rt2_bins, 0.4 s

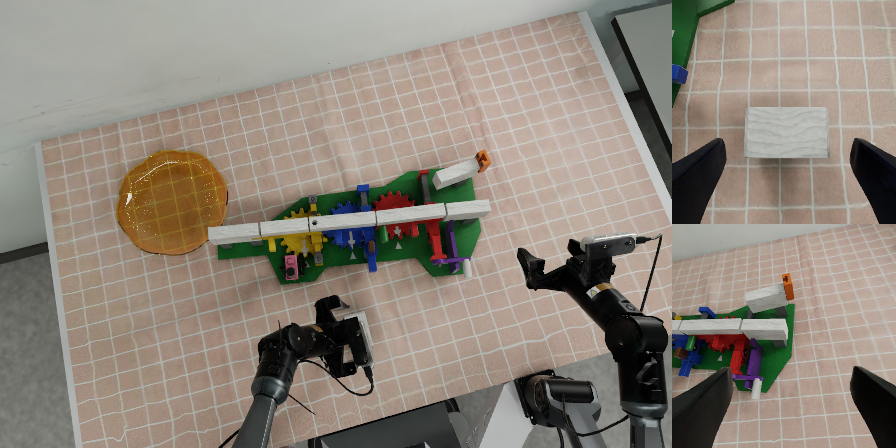R 253 -316 256, 72 4 -69, -8 -99 -14, 91. L 219 53 82, -1 -51 -86, -100 3 0, 98. Camera 167 97 1180, 25 -7 -97, -27 -96 0

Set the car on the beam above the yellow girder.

0 128 128 128 128 128 128 29 128 125 124 128 129 127 4
